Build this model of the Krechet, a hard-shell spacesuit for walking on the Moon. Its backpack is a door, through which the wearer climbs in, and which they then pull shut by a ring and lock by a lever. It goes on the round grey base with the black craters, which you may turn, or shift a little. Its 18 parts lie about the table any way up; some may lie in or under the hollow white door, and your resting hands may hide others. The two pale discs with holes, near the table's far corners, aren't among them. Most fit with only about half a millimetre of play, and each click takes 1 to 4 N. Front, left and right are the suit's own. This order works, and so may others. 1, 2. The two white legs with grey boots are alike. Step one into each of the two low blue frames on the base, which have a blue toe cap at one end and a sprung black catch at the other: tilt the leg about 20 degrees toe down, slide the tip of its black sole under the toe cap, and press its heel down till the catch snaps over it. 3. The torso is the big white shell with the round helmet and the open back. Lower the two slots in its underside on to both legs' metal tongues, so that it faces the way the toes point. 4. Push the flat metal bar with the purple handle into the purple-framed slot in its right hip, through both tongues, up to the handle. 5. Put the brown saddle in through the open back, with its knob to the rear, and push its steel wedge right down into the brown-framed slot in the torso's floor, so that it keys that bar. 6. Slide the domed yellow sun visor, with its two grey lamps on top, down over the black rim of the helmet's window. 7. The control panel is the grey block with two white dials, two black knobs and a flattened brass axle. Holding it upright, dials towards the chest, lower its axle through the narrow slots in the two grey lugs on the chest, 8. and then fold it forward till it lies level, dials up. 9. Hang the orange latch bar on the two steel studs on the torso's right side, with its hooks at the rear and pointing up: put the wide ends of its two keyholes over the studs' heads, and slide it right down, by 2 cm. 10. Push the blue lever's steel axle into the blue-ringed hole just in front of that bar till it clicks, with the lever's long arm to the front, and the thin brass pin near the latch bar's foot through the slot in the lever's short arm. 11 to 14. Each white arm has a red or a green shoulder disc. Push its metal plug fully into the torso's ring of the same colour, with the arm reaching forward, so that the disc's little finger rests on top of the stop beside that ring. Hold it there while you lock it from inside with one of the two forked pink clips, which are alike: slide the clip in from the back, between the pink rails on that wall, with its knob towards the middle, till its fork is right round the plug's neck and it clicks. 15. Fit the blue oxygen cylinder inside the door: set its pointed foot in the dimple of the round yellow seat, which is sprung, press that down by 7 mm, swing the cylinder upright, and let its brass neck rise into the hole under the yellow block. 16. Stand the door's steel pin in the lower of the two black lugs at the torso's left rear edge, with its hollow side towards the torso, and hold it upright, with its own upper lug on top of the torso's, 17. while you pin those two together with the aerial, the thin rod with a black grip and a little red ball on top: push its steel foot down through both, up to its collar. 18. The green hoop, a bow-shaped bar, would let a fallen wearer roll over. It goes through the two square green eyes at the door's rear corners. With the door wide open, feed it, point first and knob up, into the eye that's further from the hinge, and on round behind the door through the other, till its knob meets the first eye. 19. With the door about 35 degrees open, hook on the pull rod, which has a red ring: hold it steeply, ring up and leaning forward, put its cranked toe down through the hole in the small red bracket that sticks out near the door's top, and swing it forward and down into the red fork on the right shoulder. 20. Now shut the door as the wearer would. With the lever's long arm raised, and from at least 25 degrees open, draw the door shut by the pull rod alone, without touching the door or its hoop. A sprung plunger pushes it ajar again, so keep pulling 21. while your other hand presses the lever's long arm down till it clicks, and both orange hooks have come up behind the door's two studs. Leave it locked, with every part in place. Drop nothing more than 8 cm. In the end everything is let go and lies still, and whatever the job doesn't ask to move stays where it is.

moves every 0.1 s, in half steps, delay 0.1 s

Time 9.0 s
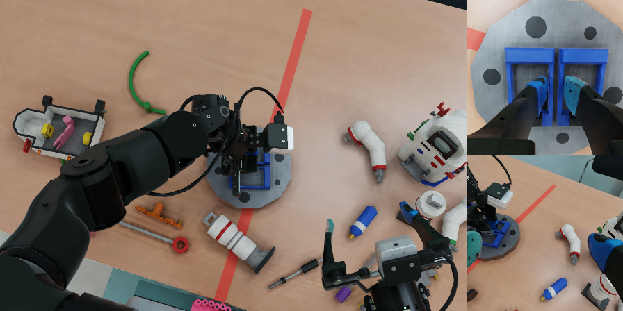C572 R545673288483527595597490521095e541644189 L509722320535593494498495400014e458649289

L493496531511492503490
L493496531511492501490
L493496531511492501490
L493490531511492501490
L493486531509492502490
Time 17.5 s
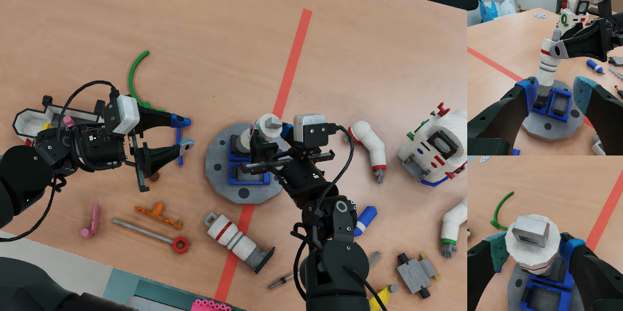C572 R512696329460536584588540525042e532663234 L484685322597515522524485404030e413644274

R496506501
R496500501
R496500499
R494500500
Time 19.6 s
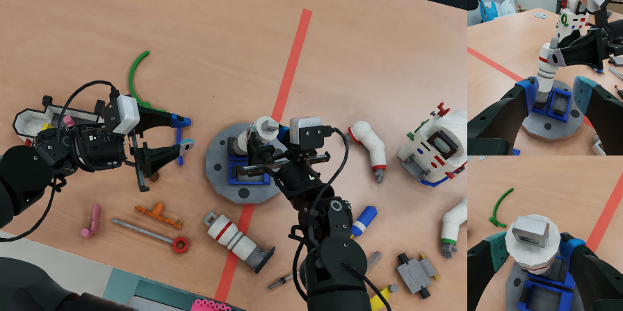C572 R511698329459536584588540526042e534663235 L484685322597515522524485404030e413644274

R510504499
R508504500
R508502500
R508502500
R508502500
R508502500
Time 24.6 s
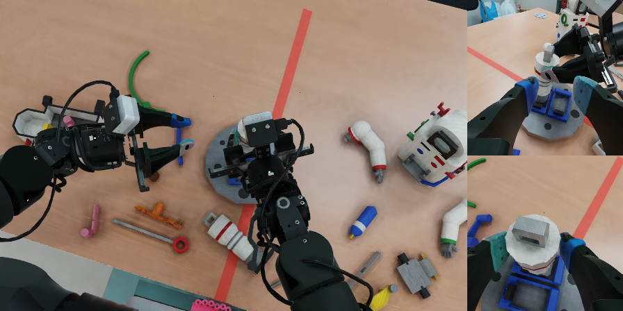C572 R506700330479551584597500524042e535662237 L484685322597515522524485404030e413644274

R487522485490496501490
R489522484490496501490
R489522484492496500490
R487522485492496500490
R487520485490496501490
R489522484490496501490
R493514492494498502514
R497504497498500501514
R504490470498498501512 L482514447484496494500
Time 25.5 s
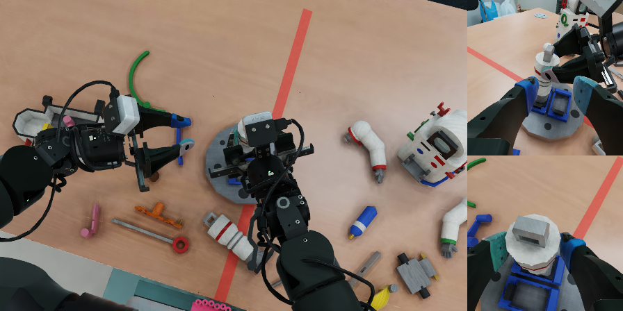C572 R507701330480551583597500524047e536662237 L484685322597515522524485404030e412644274

R496466445499494502500 L463526396469492486500
R487482433483484499505 L451542360456492486500
R469498438470472496505 L453542360456492486500e467478458
R456520436454456491500 L453538362456492486500e477484465
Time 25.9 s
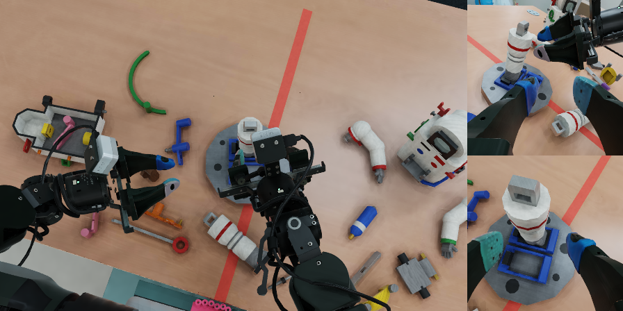C572 R510700319480560577596498526057e541661231 L477690304596510525527464411030e407642266

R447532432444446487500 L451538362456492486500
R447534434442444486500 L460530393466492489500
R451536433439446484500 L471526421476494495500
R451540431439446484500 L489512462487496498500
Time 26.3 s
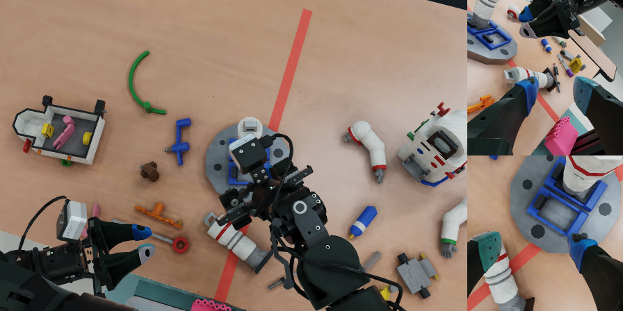C572 R504708305470588538584505554059e544659238 L468696281596508528527441424030e404640260

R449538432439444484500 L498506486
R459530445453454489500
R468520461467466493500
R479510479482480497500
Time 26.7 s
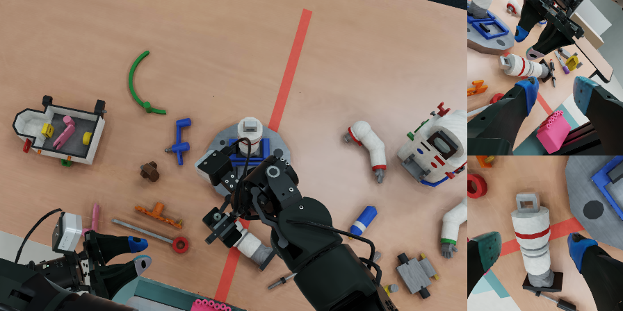C572 R498715293475597495567521571059e538658249 L467697278595508529528438426030e404641259

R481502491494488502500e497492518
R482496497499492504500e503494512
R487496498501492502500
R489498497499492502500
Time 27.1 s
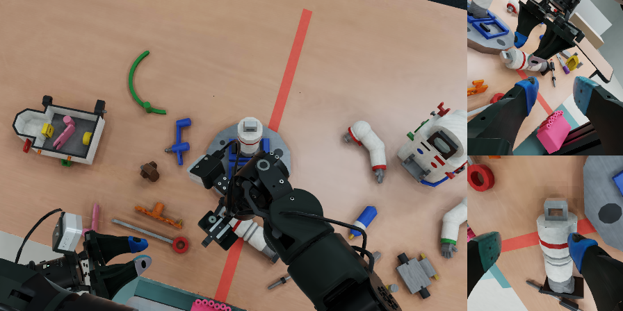C572 R497716292477597489564524573059e537657252 L467697278595508529528438427030e404641259

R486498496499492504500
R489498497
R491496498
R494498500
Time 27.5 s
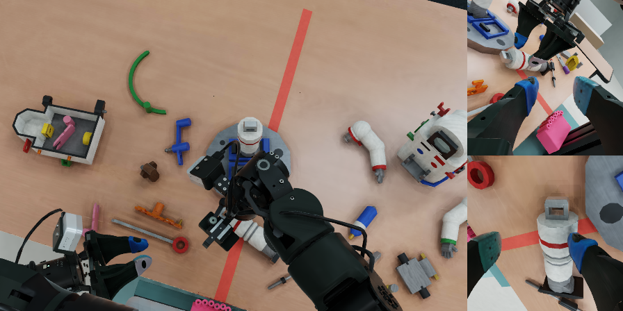C572 R497716291477596487563525574059e537657253 L467697278595508529528438427030e404641258

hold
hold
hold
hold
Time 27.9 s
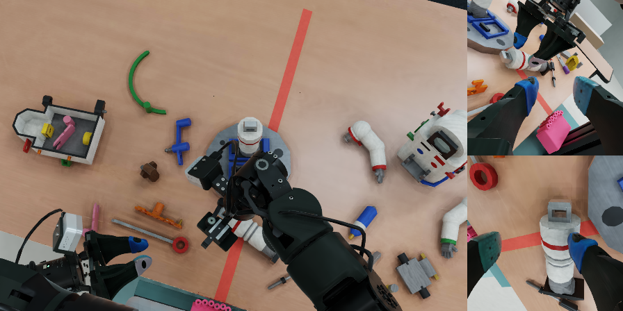C572 R496716291476596487562525575059e537657253 L468697278595508529528438427030e404641258

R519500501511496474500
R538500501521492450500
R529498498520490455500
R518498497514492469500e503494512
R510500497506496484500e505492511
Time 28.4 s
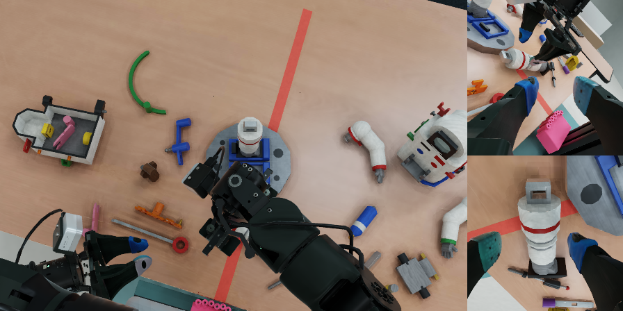C572 R502716291505600499561498579059e536656253 L467697277595508529528438427030e404641258

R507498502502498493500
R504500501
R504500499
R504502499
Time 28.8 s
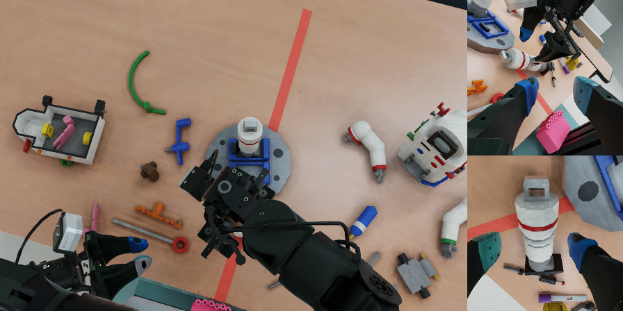C572 R502716292508600500560495580059e536656254 L468697277595508529528438427030e404641258

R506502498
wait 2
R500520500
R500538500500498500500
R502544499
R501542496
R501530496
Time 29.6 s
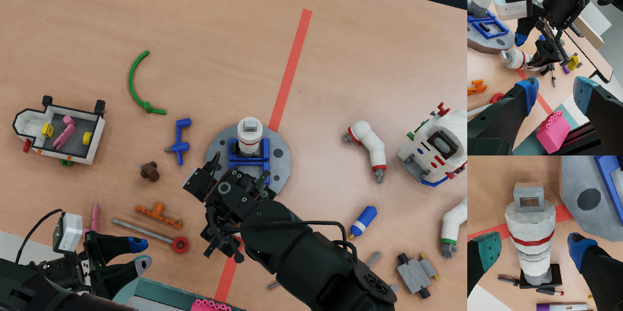C572 R503723293508600501560494580059e535656255 L468697277595508529528438427030e404641258

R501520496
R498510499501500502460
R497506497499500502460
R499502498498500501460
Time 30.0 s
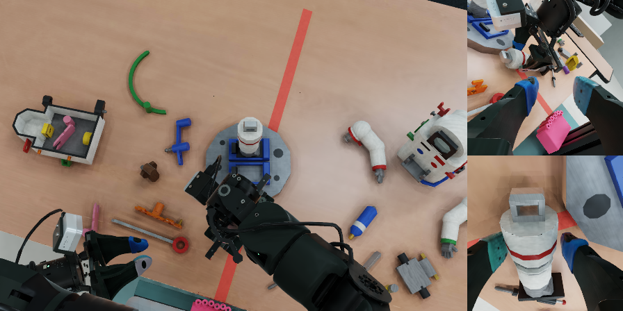C572 R503725292508600501560494580043e534656255 L468697277595508529528438427030e404641258

R499502498500500500460
R499502498500500500460
R499502498500500500460
hold
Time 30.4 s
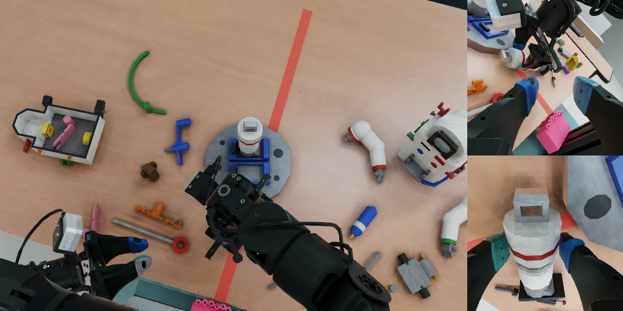C572 R503725292508600501560495580041e535656254 L468697277595508529528438427031e404641258

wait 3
R500464500501500502490
R500424500503502503490
R501402525528522523490
R505400544551540539490
R517416549559548545490
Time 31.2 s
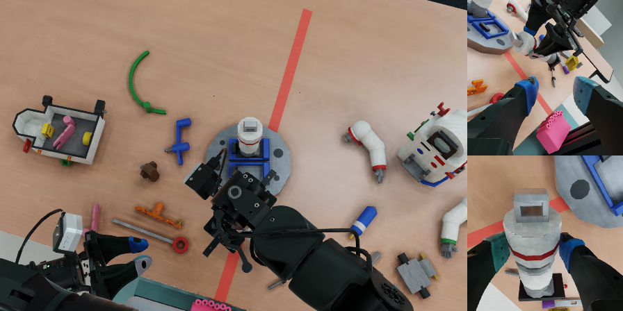C572 R504710296497599517572491569041e542656248 L468697277595508529528438427031e404641258

R512434540560546547490
R514448540557548546490
R518454539557550546490
R518462539557550546490
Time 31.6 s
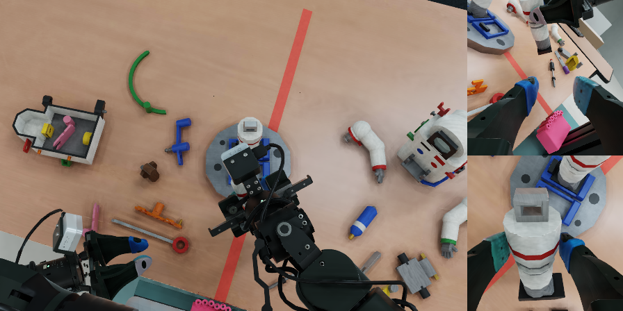C572 R505698305478577560593497538041e549657233 L468697277595508529528438427031e404641258

R521470537555550544490
R521480536553550545490
R523488537553550547490
R523508535553548545490
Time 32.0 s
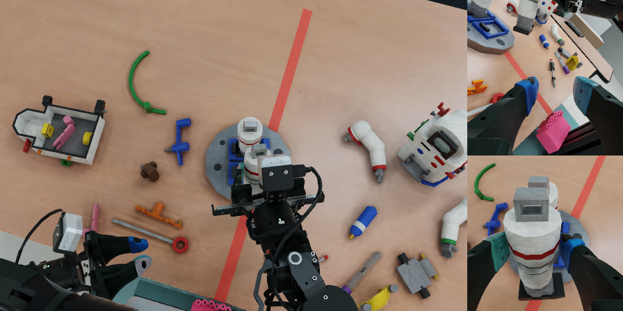C572 R509692313483543589598516511041e543660222 L468697277595508529528438427031e404641258

R523524535550548544490
R514538519529532527490
R509540508510516512490
R508520506503506503490
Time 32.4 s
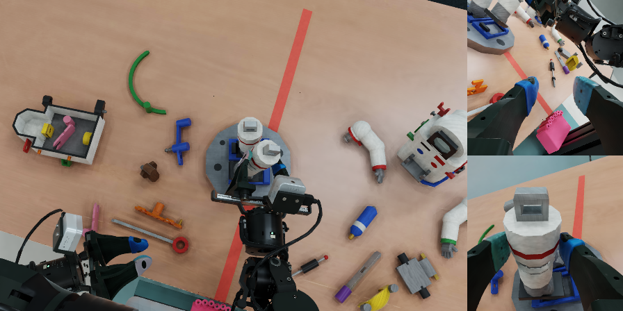C572 R511697317500515599592539494041e529664222 L468697277595508529528438427031e404641258

R507500508
R502490508
R504490507
R504490507
R504490507
R502492506
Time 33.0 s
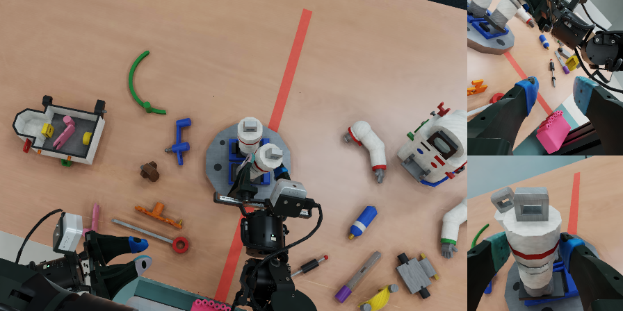C572 R512699317502515599591540492041e528664223 L468697277595508529528438427031e404641258

R501496504
hold
hold
hold
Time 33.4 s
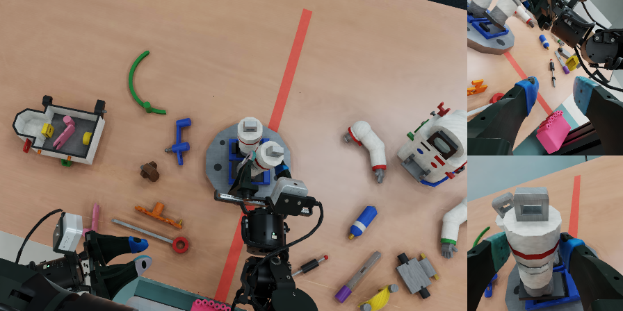C572 R512698318502514599591540492041e528664223 L468697277595508529528438427031e404641258

hold
R501504502
R501510502502500501490
R501508502
R499508498
hold
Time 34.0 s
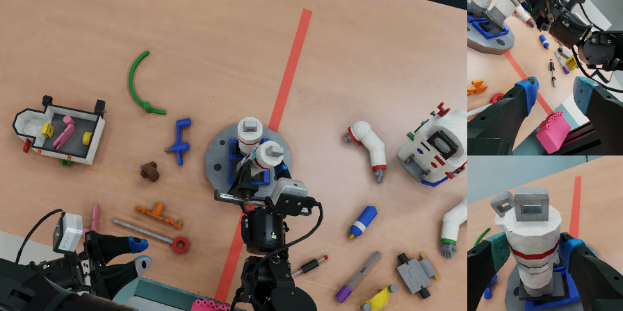C572 R512699318502512599591541493041e527664224 L468697277595508529528438427031e404641258

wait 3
R500502500
R500504500
R500506500
R500506500
R500506500
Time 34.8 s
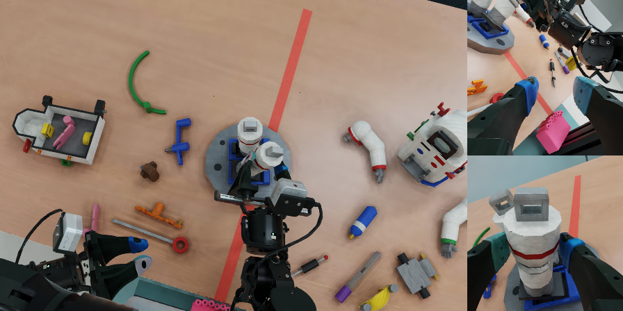C572 R512700318502512599591541493041e527664225 L468697277595508529528438427031e404641258

R500506500
R500506500e513500509
R500506500e515500510
R496504501
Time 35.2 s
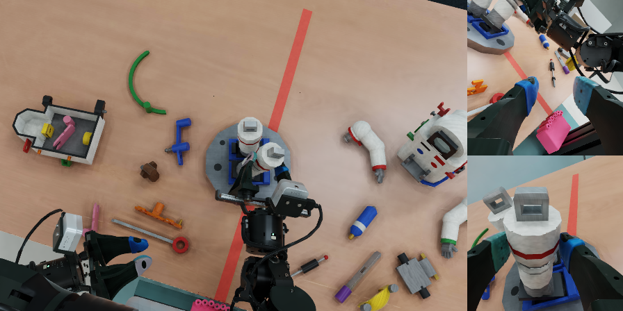C572 R512701318503512599590542492041e528664226 L468697277595508529528438427031e404641258

R498504501499496496490
hold
hold
hold
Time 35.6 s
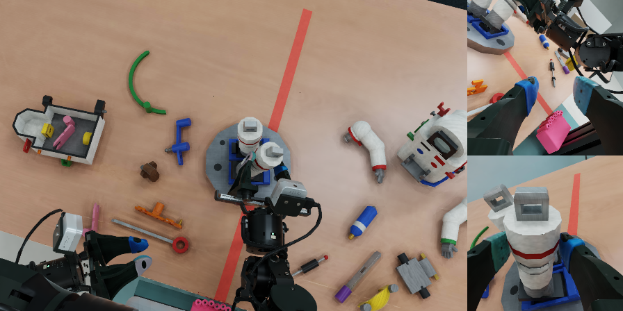C572 R512701318502512599591541493041e529664227 L468697277595508529528438427031e404641258

hold
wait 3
R499502498
R499502498501502498490
R504504499
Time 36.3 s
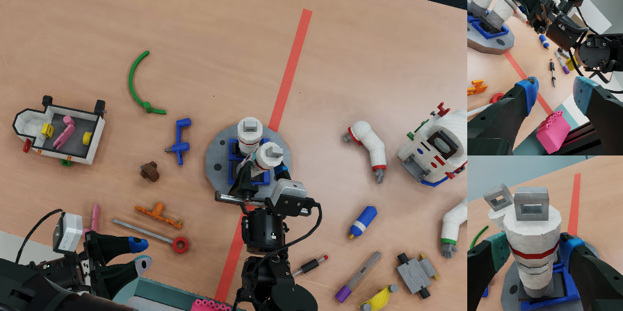C572 R512701318502512599591540493041e529664227 L468697277595508529528438427031e404641258

R508504498501502496490
R508500500502502491490
R508498500500502487490
R510500499499502490490
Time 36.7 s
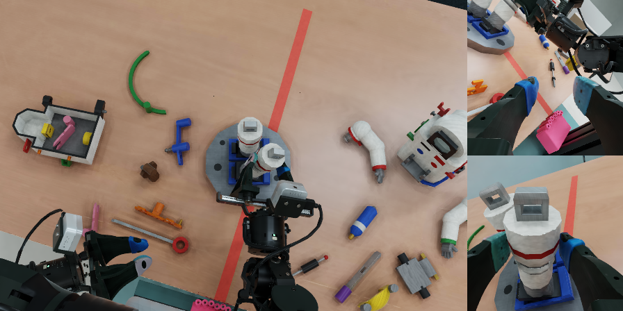C572 R513702318504512599593536492041e529664227 L468697277595508529528438427031e404641258

R514504498500504494490e514498506
R514504498e512498507
R510502499
R508502500
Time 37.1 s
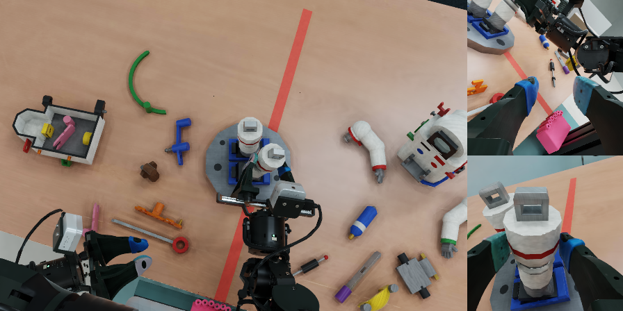C572 R514702318504511599594534493041e530664228 L468697277595508529528438427031e404641258

R510502499
R510502499
R510502499
R508502500
R508502500
R508502500
R500500500500500500490
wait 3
R492500500498500494490
R484502501499498488490
R486502502499498490490
R484500501500498485490
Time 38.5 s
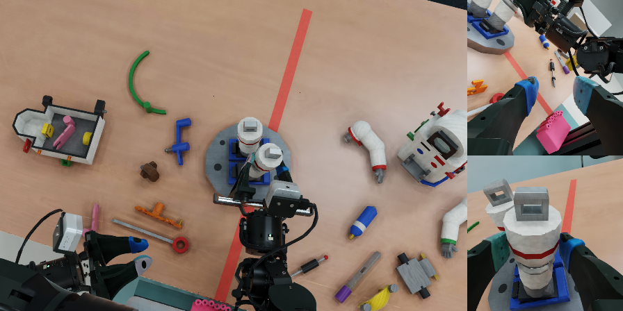C572 R512701318504511599595529493041e530664228 L468697277595508529528438427031e404641258

R477500500500500479490
R475502501499500475490
R475502501499498475490
R482502501498498486490
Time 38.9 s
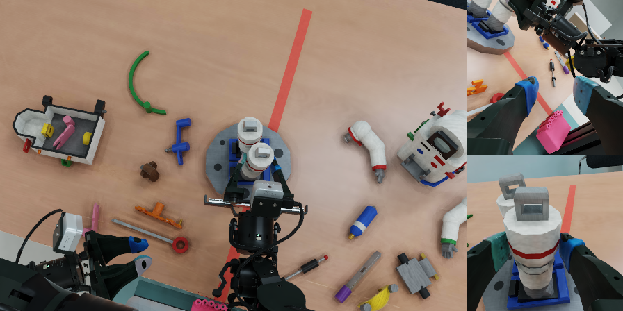C572 R509702318506510599599514493041e528664230 L468697277595508529528438427031e404641258

R482504501498500486490
R479504500499500482490
R481508499497498488490
R486512496493498496490
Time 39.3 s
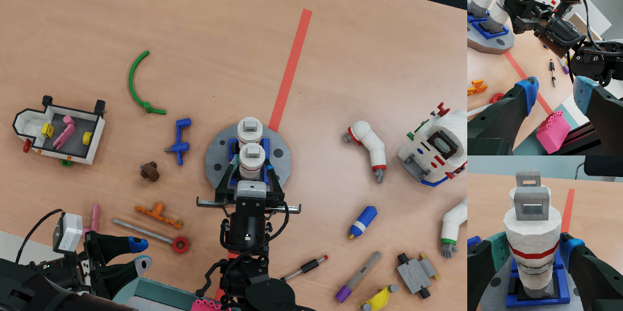C572 R507702318507509599600501493041e526664231 L468697277595508529528438427031e404641258

R488516495492498502490
R490518493491498505490
R489522491489498505490
R489526491487498506490
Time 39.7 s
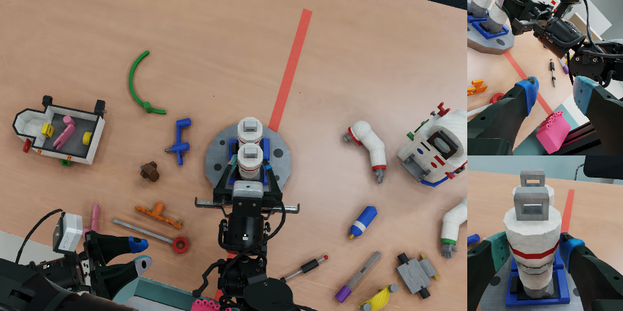C572 R506702318507510599600499493041e526664232 L468697277595508529528438427031e404641258

R490524493489498505490
R490522493489498505490
R490522493489498505490
R490524493489498505490
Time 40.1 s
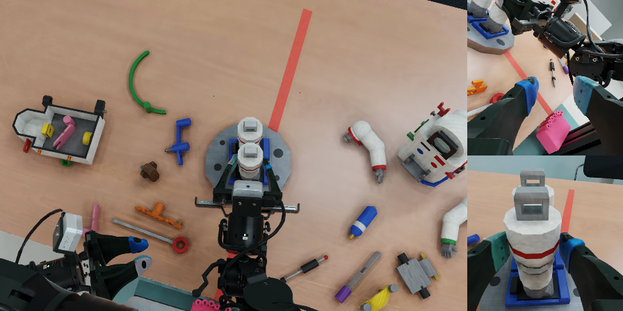C572 R506702318507510599600499493041e526664232 L468697277595508529528438427031e404641258

R490524493489498505490
R491522492489498505490
R490522493487498506490
R490522493487498506490
R491522492489498505490
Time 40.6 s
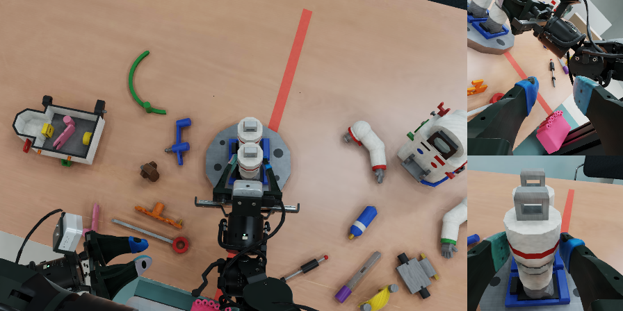C572 R506702318507510599600499493041e526664232 L468697277595508529528438427031e404641258

R491524492489498505490
R491524492490498507490
R494514495495498504514
R499504498498500501514
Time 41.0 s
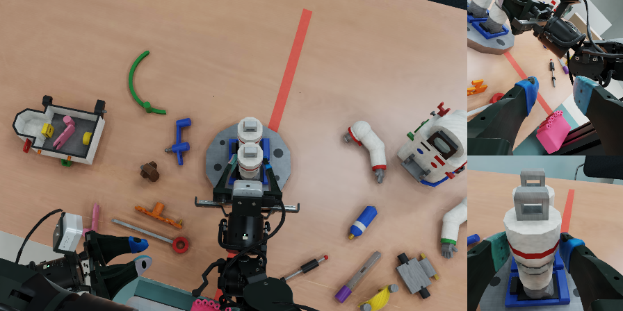C572 R506702318507510599600499493041e527664231 L468697277595508529528438427031e404641258

R497474497496500501512
R486436496
R484412494504496505500
R484410494506496505500
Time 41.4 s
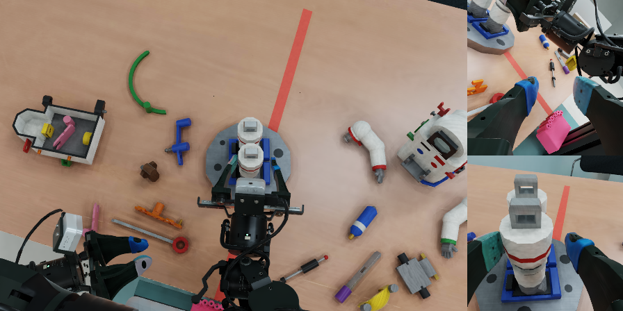C572 R508698317509515598600497491054e530664228 L468697277595508529528438427031e404641258

R506418498496504509536e511496468
R528428502487512514536e506498469
R574446503469530524523
R605454509459542524505
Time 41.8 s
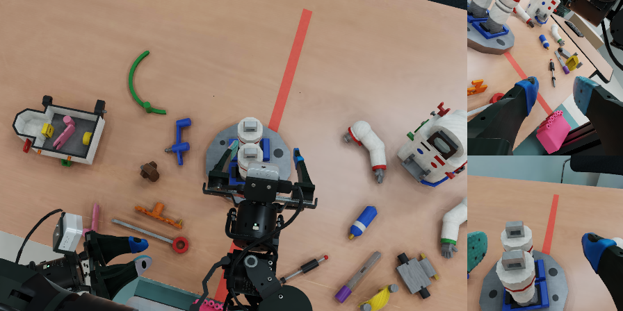C572 R517684317520528594598501479089e534663225 L468697277595508529528438427031e404641258

R620456513458546527500
R625462513457550529500
R628464517457550525500e491498590
R628466519457550525500
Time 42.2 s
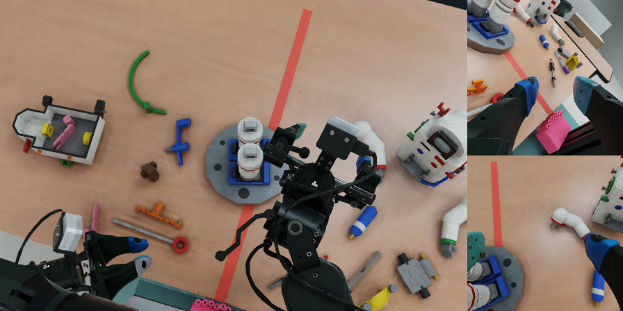C572 R544679318543562566583503444089e534662234 L468697277595508529528438427031e404641258

R626478517453548526500
R628482517452548522500e503448632
R633492513450548521500e469428643
R614512512448548530500
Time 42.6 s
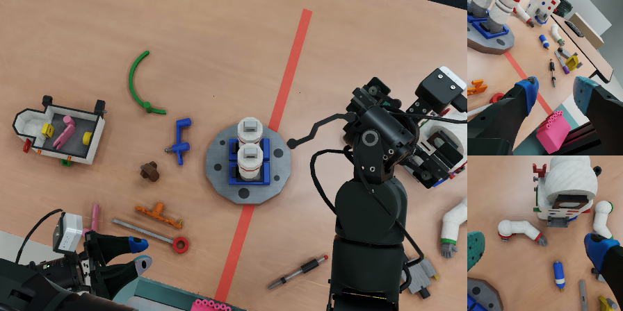C572 R570676320550581530560493420089e537655254 L468697277595508529528438427031e404641258

R565524510464528527500
R541522505473516516500
R518512499487506506500
R494508502495496504500
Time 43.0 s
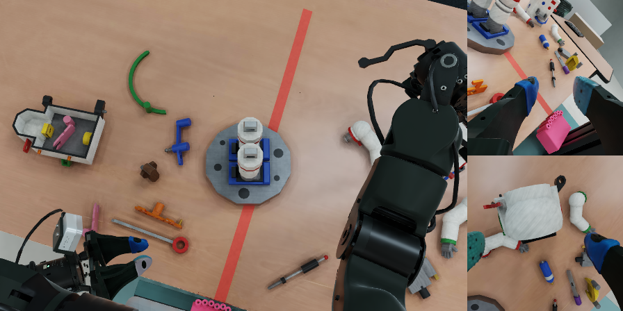C572 R584678321542590503544483412089e540641270 L468697277595508529528438427031e404641258

R488504503497494503500
R490502503498494501500
R490502503498494501500
R490502503498494501500
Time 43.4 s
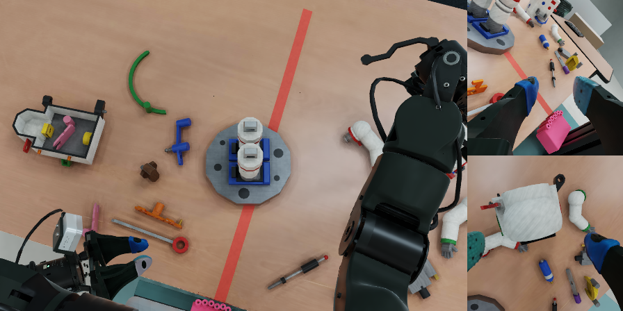C572 R584679321542591502544482412089e540640271 L468697277595508529528438427031e404641258

R492502502
R494502502
hold
hold
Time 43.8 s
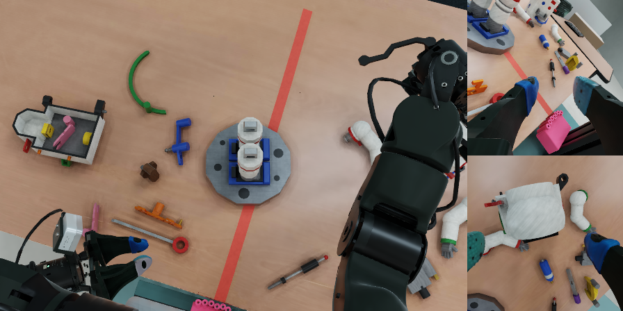C572 R583679321541591503545483413089e540640271 L468697277595508529528438427031e404641258

hold
hold
R510524499
R520550496
R522556496
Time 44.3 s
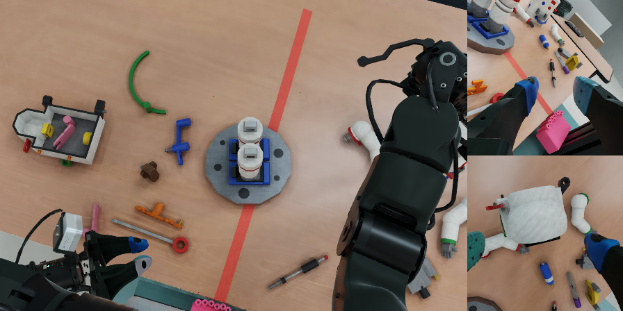C572 R584681322542591504546483413089e540640271 L468697277595508529528438427031e404641258

R526548497
R520530498
R514516498
R508508500501504502460
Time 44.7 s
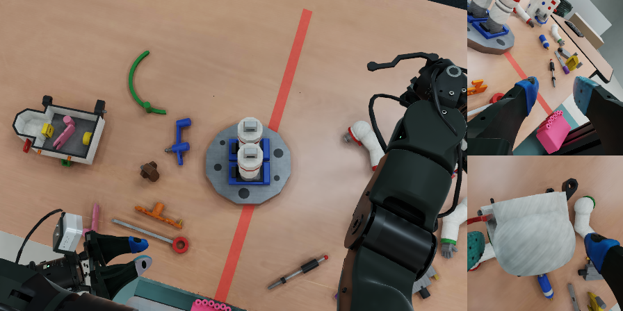C572 R587691322541591503547482414089e542637272 L468697277595508529528438427031e404641258

R506502498500504500460
R506496498502504499460
R504496501502502499460
R504496501502502499460
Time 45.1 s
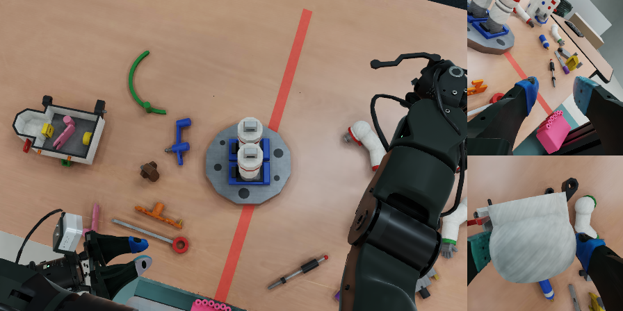C572 R588692321541591503546482413069e542636272 L468697277595508529528438427031e404641258

R504498501500502500460
R504498499
R504496499
R502498499
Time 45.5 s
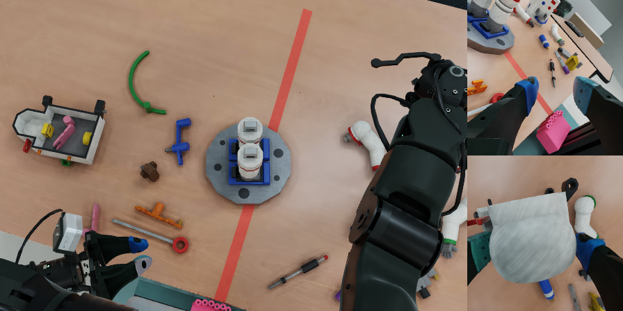C572 R588692321541591502546482413069e543635273 L468697277595508529528438427031e404641258

hold
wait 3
R502466506502498499490
R503432512504496499490
R508396554519476488490
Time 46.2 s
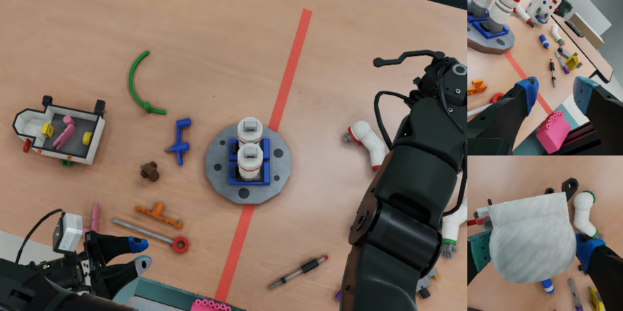C572 R587688321539592502546483413069e543636272 L468697277595508529528438427031e404641258

R505384588531458485490
R487378600533448484490
R470374598530444483490
R450376592527438479490
